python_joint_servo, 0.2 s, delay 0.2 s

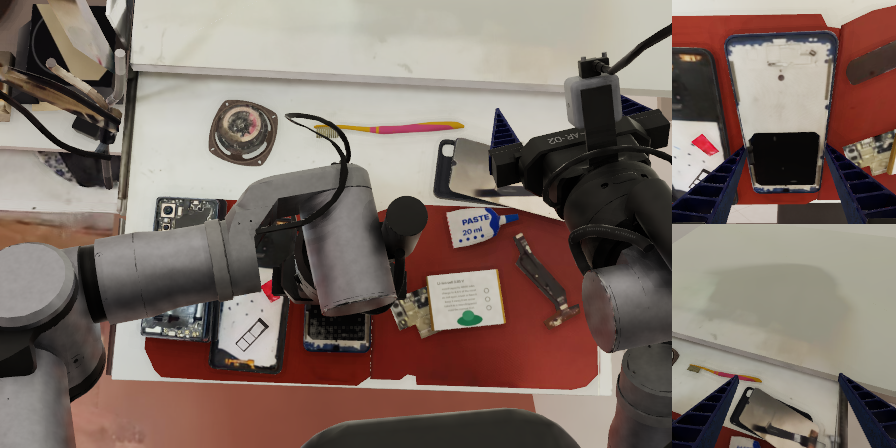R joints -11 -7 -7 -139 -14 87 -94, 441 -224 185, 82 11 -56, 15 -99 2, 103. L joints -70 26 -72 -94 66 87 14, 289 4 15, 0 1 -100, -12 -99 -1, 77. Camera 154 19 1080, 20 -2 -98, -9 -100 0
right.servo_j([-0.187, -0.125, -0.123, -2.429, -0.244, 1.510, -1.636])
right.gripper.move(0.103)
left.servo_j([-1.219, 0.453, -1.260, -1.639, 1.143, 1.511, 0.241])
left.gripper.move(0.077)

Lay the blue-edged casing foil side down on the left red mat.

right.servo_j([-0.191, -0.126, -0.136, -2.429, -0.272, 1.523, -1.634])
left.servo_j([-1.225, 0.456, -1.258, -1.646, 1.151, 1.515, 0.237])
left.gripper.move(0.060)
